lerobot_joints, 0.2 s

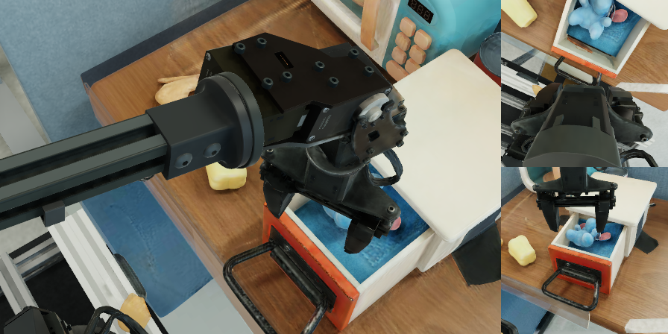R joints -3 -17 32 2 74 -34, 207 -10 158, -8 4 -100, 49 -87 -7, 49. Camera 49 -159 593, 28 42 -86, 83 -55 0
{"j1.pos": -3.0, "j2.pos": -17.3, "j3.pos": 32.0, "j4.pos": 1.7, "j5.pos": 74.2, "j6.pos": -33.8, "grip.pos": 100}

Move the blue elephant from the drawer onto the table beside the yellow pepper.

{"j1.pos": -0.2, "j2.pos": -9.3, "j3.pos": 24.4, "j4.pos": 1.4, "j5.pos": 74.1, "j6.pos": -30.3, "grip.pos": 100}
